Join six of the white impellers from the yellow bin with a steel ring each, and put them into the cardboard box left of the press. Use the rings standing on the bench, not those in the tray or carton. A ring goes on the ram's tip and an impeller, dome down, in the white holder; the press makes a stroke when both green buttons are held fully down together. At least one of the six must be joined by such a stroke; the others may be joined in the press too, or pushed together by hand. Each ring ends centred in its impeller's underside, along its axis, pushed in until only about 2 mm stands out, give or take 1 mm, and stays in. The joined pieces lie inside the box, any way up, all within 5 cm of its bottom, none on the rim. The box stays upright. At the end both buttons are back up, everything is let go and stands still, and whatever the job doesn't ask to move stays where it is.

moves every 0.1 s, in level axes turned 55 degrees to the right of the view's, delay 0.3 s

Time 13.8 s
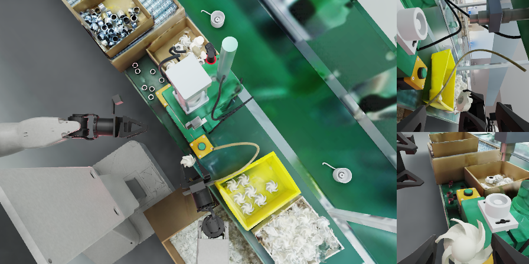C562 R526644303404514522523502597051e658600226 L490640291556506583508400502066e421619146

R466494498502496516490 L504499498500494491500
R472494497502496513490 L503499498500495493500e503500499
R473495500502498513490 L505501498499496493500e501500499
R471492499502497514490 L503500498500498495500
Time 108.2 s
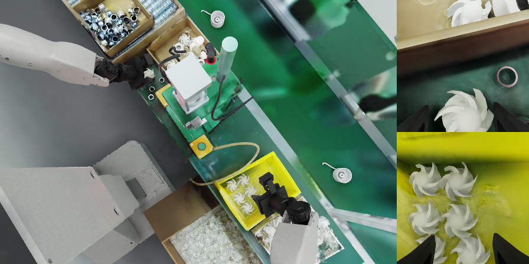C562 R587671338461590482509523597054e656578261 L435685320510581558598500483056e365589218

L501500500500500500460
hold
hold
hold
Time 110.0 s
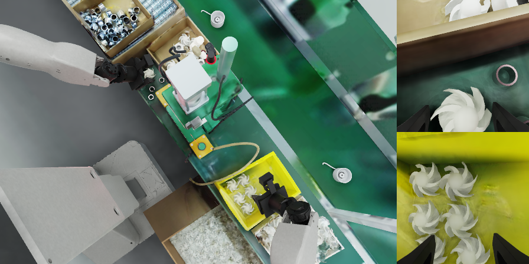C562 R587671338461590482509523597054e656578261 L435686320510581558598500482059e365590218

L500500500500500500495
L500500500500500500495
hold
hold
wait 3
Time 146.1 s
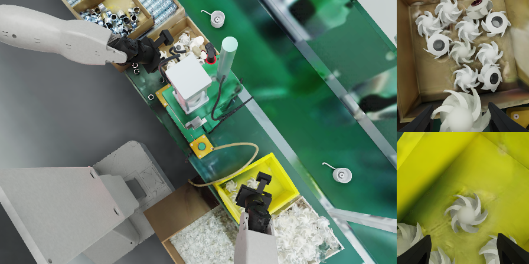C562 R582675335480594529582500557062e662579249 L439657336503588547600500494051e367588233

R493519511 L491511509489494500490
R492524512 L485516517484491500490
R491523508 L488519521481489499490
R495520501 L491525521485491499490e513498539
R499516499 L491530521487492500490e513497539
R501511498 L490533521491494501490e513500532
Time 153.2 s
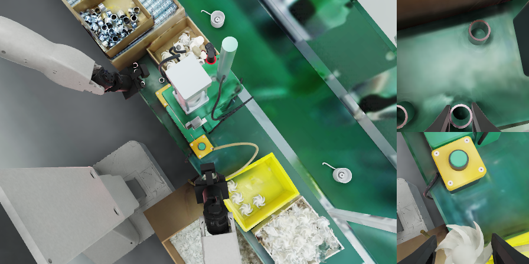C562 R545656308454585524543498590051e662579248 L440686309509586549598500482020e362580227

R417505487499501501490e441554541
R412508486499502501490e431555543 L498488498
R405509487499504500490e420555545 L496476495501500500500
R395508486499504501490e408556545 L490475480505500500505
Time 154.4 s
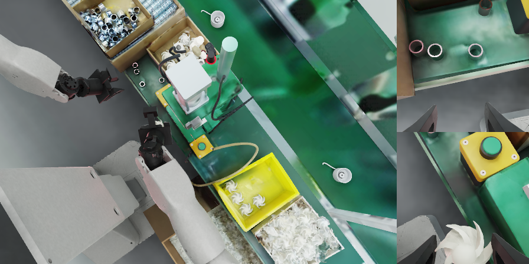C562 R484662299454584528549498587051e617613275 L431675290511576564599500483045e356561213

R424530500499506499490e419518509 L498497494501500499500
R441523502499504499490e437511507 L498498496
R458516503e455506505 L498500497
R475510503
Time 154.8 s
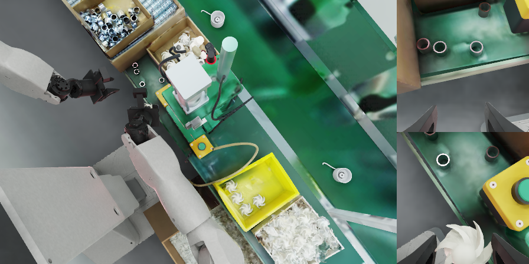C562 R464669300456584530555499583051e596619280 L430672287512573567598500483045e355558210

R489507504
R496509505
R496507504
R497503501
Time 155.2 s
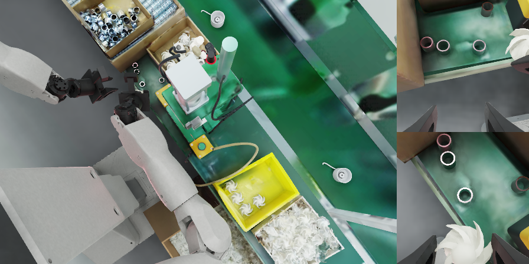C562 R449674301457585531557499582051e581622281 L429672287512573567599500483045e355557210

R497501499
R498501499
hold
hold
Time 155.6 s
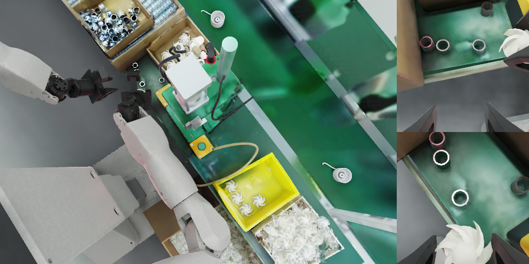C562 R449676303458585531558499582051e580622282 L429672287512573567599500483045e355557210

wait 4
R495502502
R490505505
R486506508
R485505508
R486505507
R487505507
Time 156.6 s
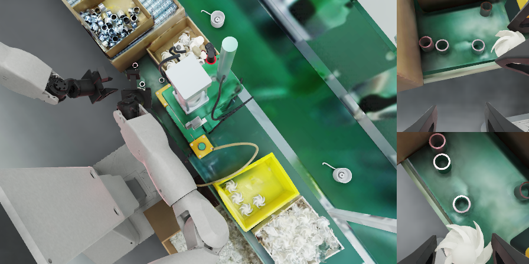C562 R446678304458585530558500582051e577622282 L429672286512573567599500483045e355557210

R490506506
R492505505
R494505505
R493506505
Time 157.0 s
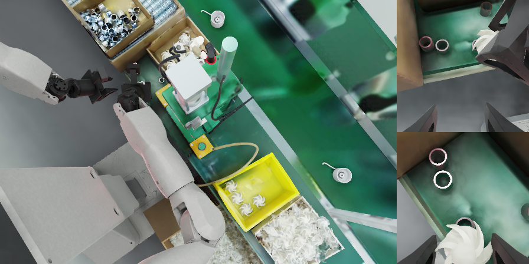C562 R441680307457585530558500582051e572621283 L429672286512573567599500483045e355557210

R495507503497500496490
R497507501494501492490
R499504500491500488490
R501504501490500486490
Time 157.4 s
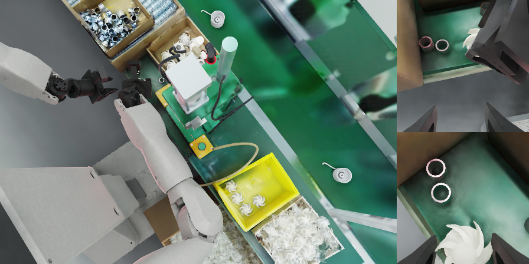C562 R439683309458585530558499582051e568621283 L429672286512573567599500483045e355557210

R502504500494500491490
R501503500498500497490e495492508
R503503500e502492508
R503501500
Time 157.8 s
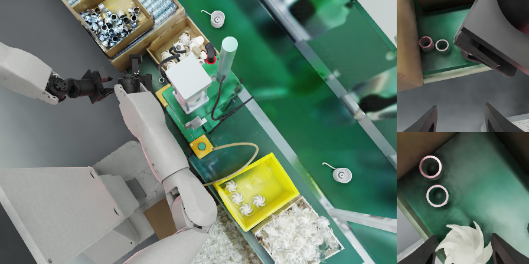C562 R437683310471593521558500582051e561620284 L429672286512573567599500483045e355557210

R503501501
R503502499
R502502499
hold
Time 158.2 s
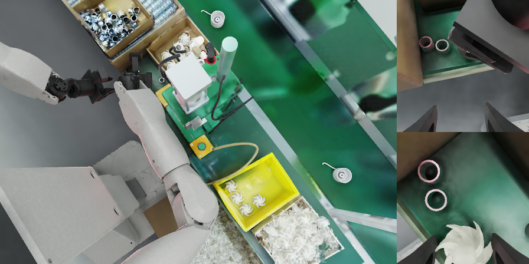C562 R437683310472594521558499582051e559618286 L429672286512573567599500483045e355557210

hold
R501500499500500500514
R501500499500500500512
R500500499500500500511e500492508
Re499492508
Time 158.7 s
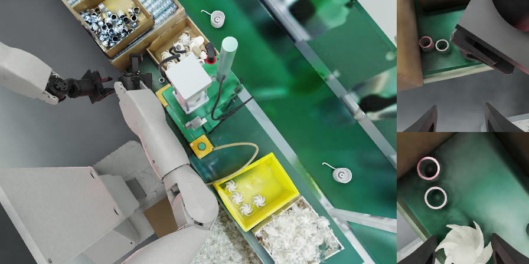C562 R438683310472594520558499582051e559618286 L429672286512573567599500483045e355557210

R500487502506500506500
R500474506510501512500
R516473494509499512500
R530477489507498509500
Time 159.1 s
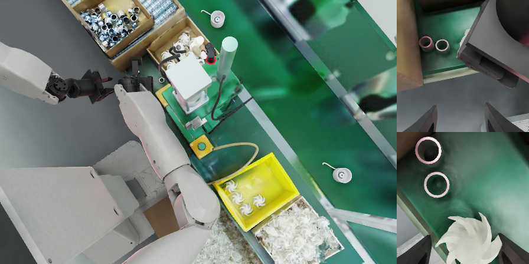C562 R439685309472594520558499582061e561617287 L429672286512573567599500483045e355557210

R549478482503496505500
R559479478500494502500
R567477475499493501500e573486496 L506498512497499501518
R573476473499493501500e578483492 L511495524494497501518
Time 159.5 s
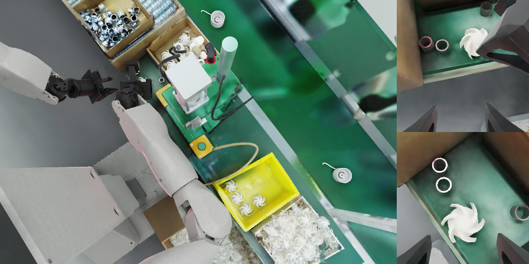C562 R444673306458586530556499583061e575616288 L429672286512573567599500483045e355557210

R579478475499493501500e584477488 L516492537492496501511
R585477477499492501500e590469484 L522488548492496501500
R594481487499493500500e595461479 L519494539493497501500
R602484494500493499500e601454471 L517497530495498500500
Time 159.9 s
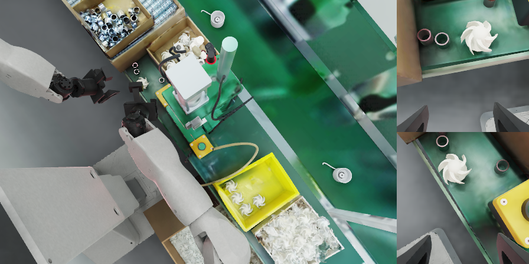C562 R463665299454584527551501586061e597612286 L431673289509579561599500486062e356560212

R609486499500494498500e603449463 L507504518497498500500
R614487501500494498500e605444454 L503511507
R607487503500495498500e597447450 L499511502
R601487504500495498500e588450448 L499509499
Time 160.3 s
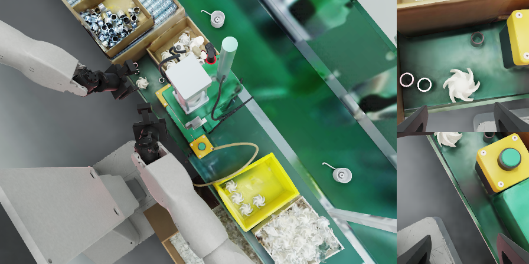C562 R483661296451584524545501589061e617605282 L439670304507583555599499489063e358569220

R586490502500496499500e573458451 L500505499
R573492500500497499500e560466455 L500503500
R556494499e545476463
R539496498e530484472
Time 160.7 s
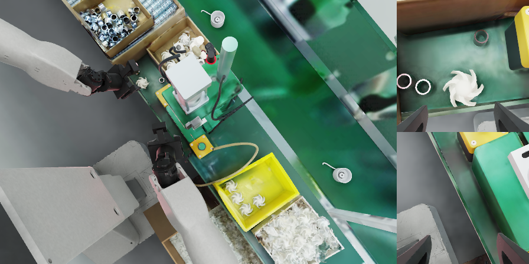C562 R503659298451584522541500591061e636596274 L438673304506584554600499490063e359571222

R520499498
R503503494
R495501492
R496501494
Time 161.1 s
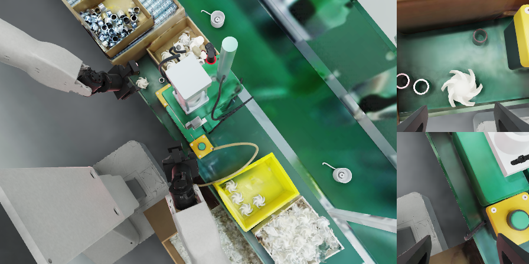C562 R521656300452584523540498592061e650588263 L438673304506584554600499490063e359571222

R498501494
R498501495
R498501497
R499500498
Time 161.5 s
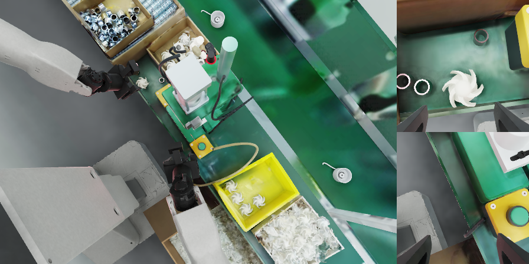C562 R521656299452585523540498592061e650588262 L438673304506584554600499490063e359571222

hold
hold
hold
hold
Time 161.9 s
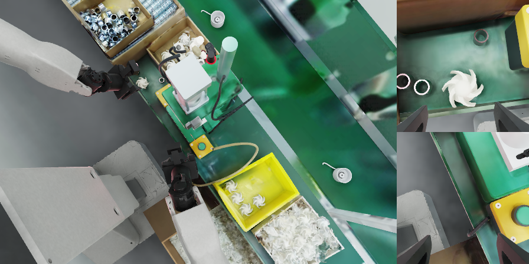C562 R521657298451585521539499592061e651588262 L438673304506584554600499490063e359572222

R513500504498497499493 L501508507499500501500
R526500508497495498493 L503517514
R549497520498494496500 L505521515
R563497527499493496500e529470471 L506520512499500500500
R570498531497491495500e526473471 L503517507
R571504532495490494500 L501514503
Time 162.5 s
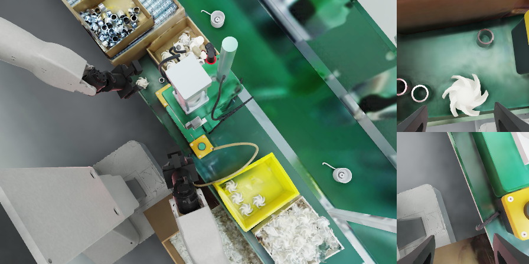C562 R525657296450586512532505595054e653584261 L438678307505585553600500491063e360575224

R567510536492487493500 L501509501
R559505551495485494500 L501505501
R553504559496485495500e492502515 L501503501500500500460
R548506553495486495500e488511517 L501501500500500500460
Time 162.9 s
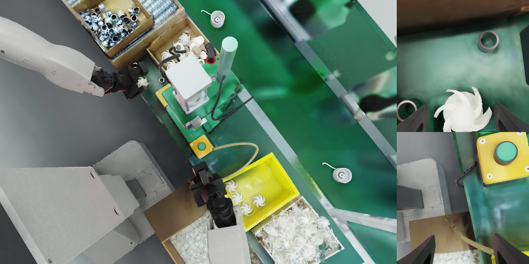C562 R549658303454589496516513598054e661574253 L439684310504585552600501491063e362580227

R535519530494488497500 L500500500500500500460
R527531516495493496500 L500500500500500500460
R510526507497497498500 L500500500500500500460
R500521505e491520502
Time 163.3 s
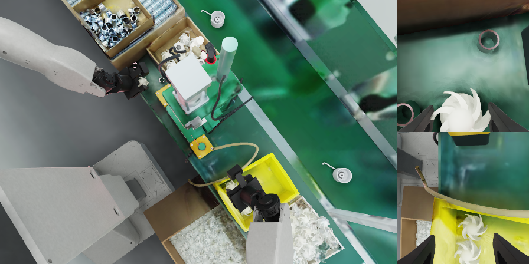C562 R569658323461590482497518598054e659572258 L439685310504585553600501491051e363581227

R496517503e493521498
R498518497
R500518493
R500511497
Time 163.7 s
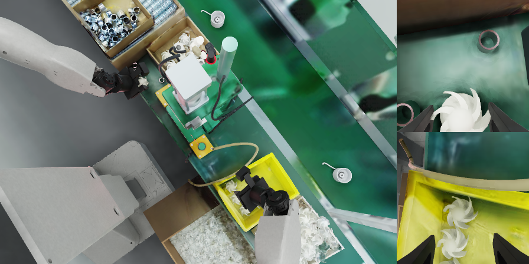C562 R573667327464590477493521597054e656576262 L439685310504585553600501491051e363581227

R501504502
R501501504
R501501504
R501501503
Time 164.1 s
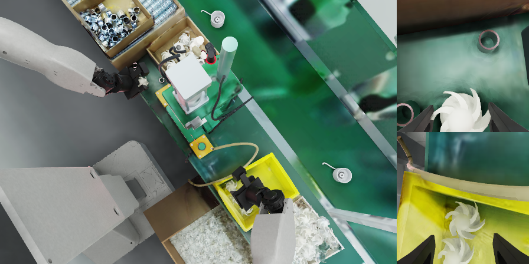C562 R572672324464590475492524597054e655580261 L439685310504585553600501491051e363581227

R501500503
R501500502
hold
hold
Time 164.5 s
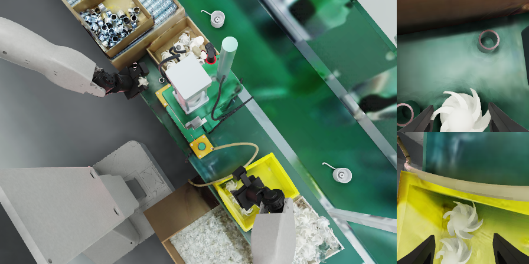C562 R572672325464590475492524597054e655581261 L439685310504585553600501491051e363581227

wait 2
L500504498499500499490
L500509496498500497490
L499512494497500497490
L498515492496500499490
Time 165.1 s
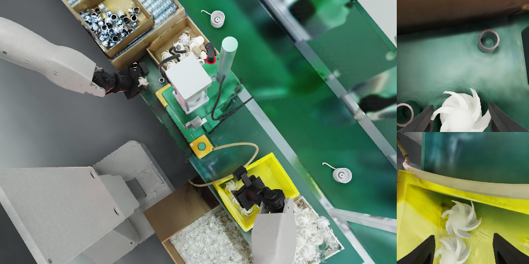C562 R572672325464590476493523597054e655581261 L439685310504585553600501491051e363581227

L497517489495500500490
L497519488495500501490
L497516489496500501490
L497518488496500501490
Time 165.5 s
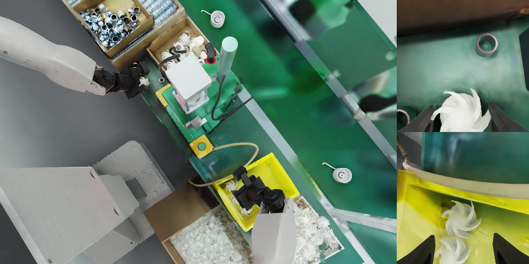C562 R572672325464590476493523597054e655581261 L440686311507585553600498491051e363581227

L496512490496500501490
L495507491495500501490
L495508490495500501490
L494508490496500501490
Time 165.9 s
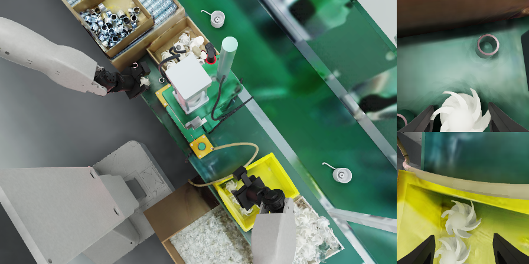C562 R572672325464590476493523597054e655581261 L440687312507584553600498491051e363582227

L496508490497500500490
L496508490497500500490
L498509490496500500490
L498509490496500501490
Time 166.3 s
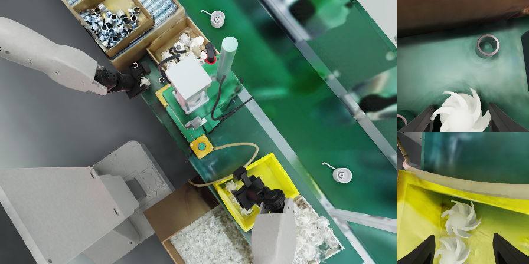C562 R572672325464590476493523597054e655581261 L440687312507585552600498490051e363582228

L497508491497500501490
L497508490497500500490
L497508490497500500490
L496508491497500501490
L497508491497500501490
L497508491497500501490
L497508490497500501490
R498502495508500501476 L498494494497500501490
R495505491515500501476 L499481498496500501490
R494510481514499502488 L500459511497499501490
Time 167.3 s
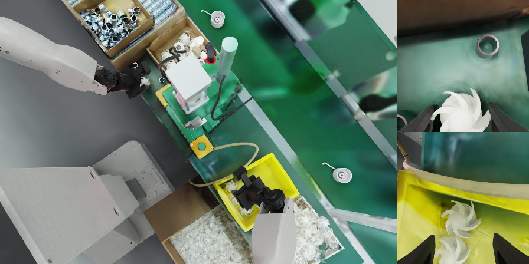C562 R572672325464590476493523597054e655581261 L440687312507585552599497490051e363581228

R498518478511499501500 L500440529501498501490
R497520485506499500500 L502435555504498501490
R496518490 L502444565503499501490
R496513496e496511498 L503461553
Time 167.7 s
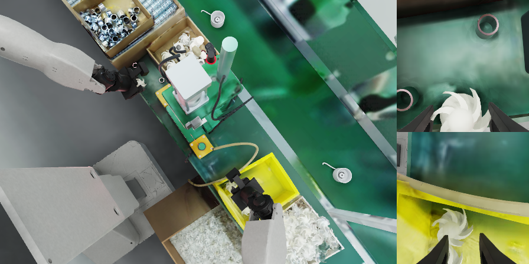C562 R570674325463593495492503600029e658580256 L439681308505590544600498491051e362579228

R496509499e497510498 L507469543
R498506497499500501471 L503478529e505507511
R500506493498500500471 L502485520e504506507
R500503495499500500483 L501491512
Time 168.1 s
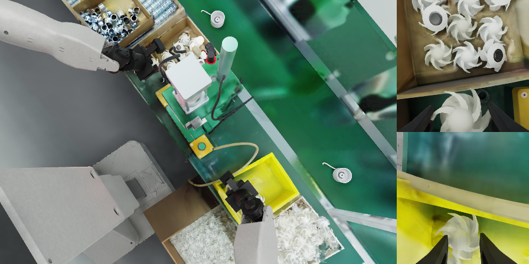C562 R570679323463593499492498600030e658583253 L439662329504589546600500493051e363577234

R500503495499500500483 L501493508
R500503495499500500483 L501493507
R500503495 L500493506
R502499506 L501494505
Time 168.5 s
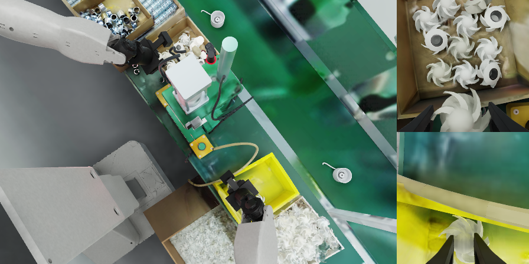C562 R569680323462593499492498600019e658584253 L440658335504589546600499493051e364578237

R504496518 L501494505
R507496525 L501494505
R508498530 L501494505
R507499525 L501496503
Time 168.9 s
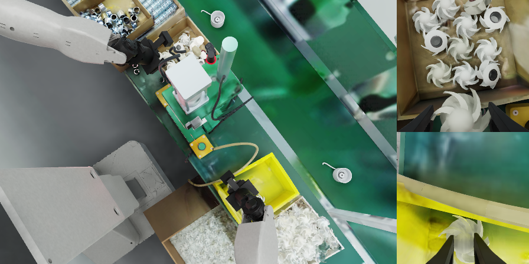C562 R569680323462592497491500600019e658584253 L440658335504589546600499493051e364578237

R505499519 L500498501
R503498514
R502498511
R502498509501500499514
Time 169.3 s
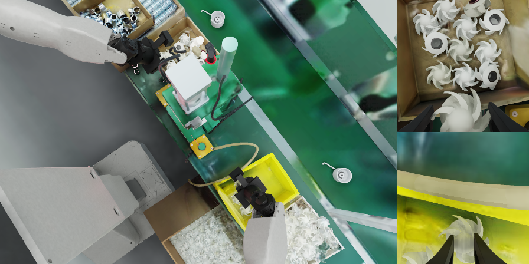C562 R572680331462592496492500600019e656584257 L440657336504588546600499493051e364578237

R502498506501500499507
R502498506501500499505
R502499504
R501499504
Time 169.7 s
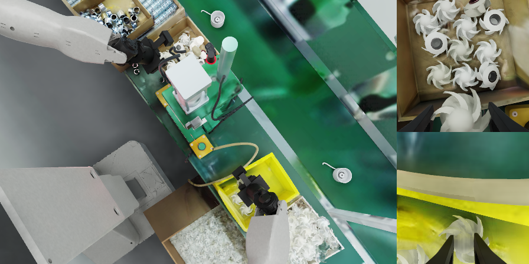C562 R572680333462592496491501600022e655585258 L440657336504588546600499493051e364578237

R501499503
R501499502
R502490500500502501500
R503481499500504501500
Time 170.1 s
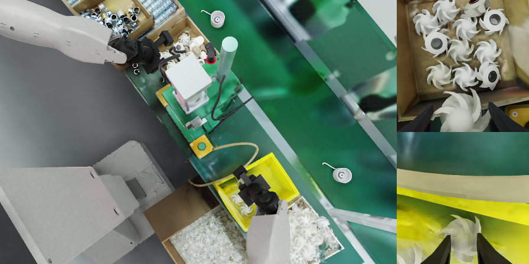C562 R572680333462593496491500600024e655585258 L440657336504588546600499493051e364578237

R505483498501510504538
R508489500502516506538 Le500496504
R510496497500518507525 Le500496504
R509503488498517506506 L500497503
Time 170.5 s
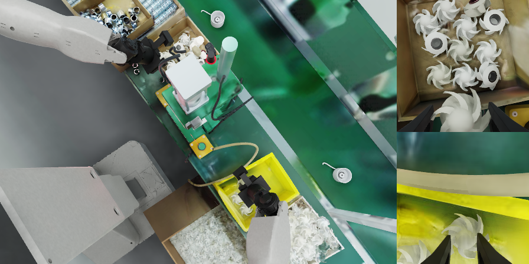C562 R572677333462592498495500600031e656584257 L440657336504588546600499493051e364578237

R505501490499512505500 L500498502
R503498494500508504500 L500502498
R501498497500505503500 L500503498
R500497499500504502500
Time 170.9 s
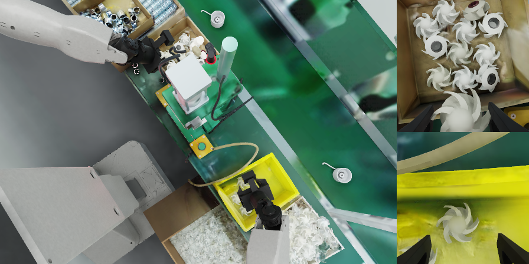C562 R576674334455589510519499598062e660582250 L440656337504588547600500493051e364578238

R499498499
R498499497
R498499498
R498498499
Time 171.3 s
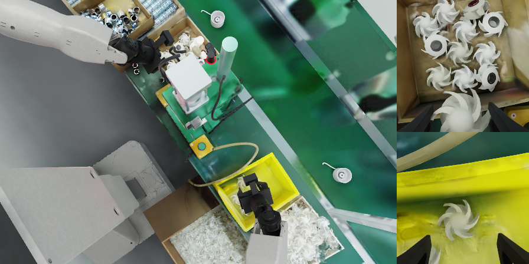C562 R577674334454588514526499597062e661582247 L440657336504588547600500493051e364578238

hold
hold
hold
hold
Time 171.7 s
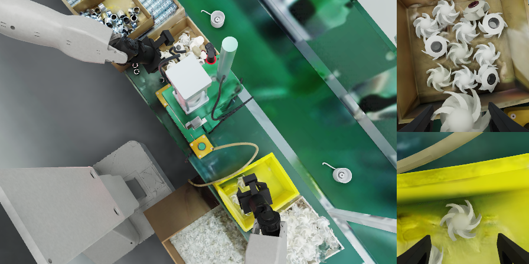C562 R577674333453588513526499596062e661582247 L440656337504588547600500493051e364578239

hold
R497504500500493497500 L507505510500506500490
R493507501499486495500 L513510520501514500490
R489509502499480492500 L520516537502524500490
R485506507500477492500 L527518546502530499490
R487507508501482494500 L523522547502526500490
R492511508501489496500 L521523542502522500490
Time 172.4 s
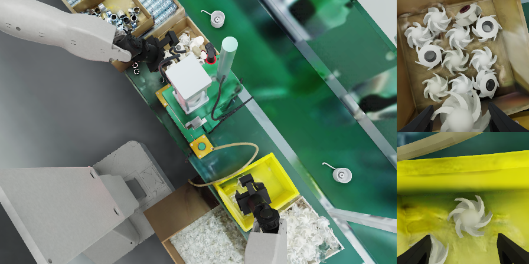C562 R577677331457590506514501599062e660582249 L443659342511588547598500479051e366579242

R496516503501495498500 L514530526501513500490
R500520499 L508534513500504500490
R500515499 L504529504
R501511499 L503524497
